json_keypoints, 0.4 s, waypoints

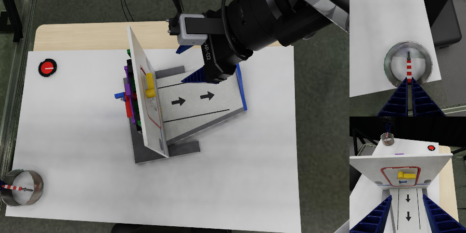R 382 -135 275, -15 74 -65, 98 20 0, 61. L 134 360 67, -9 -47 -88, -98 18 1, 9. Camera 155 -203 856, 21 13 -97, 3 -99 -13
{"right": {"points": [400.4, -224.4, 353.1, 342.4, -143.1, 275.4, 421.4, -127.1, 275.0]}, "left": {"points": [144.4, 416.2, 172.8, 119.4, 362.2, 67.5, 147.6, 357.1, 67.4]}}

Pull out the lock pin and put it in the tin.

{"right": {"points": [400.2, -224.3, 353.2, 342.8, -142.9, 275.3, 420.9, -127.2, 274.9]}, "left": {"points": [144.8, 416.2, 162.8, 124.2, 361.6, 57.5, 143.9, 358.0, 57.4]}}
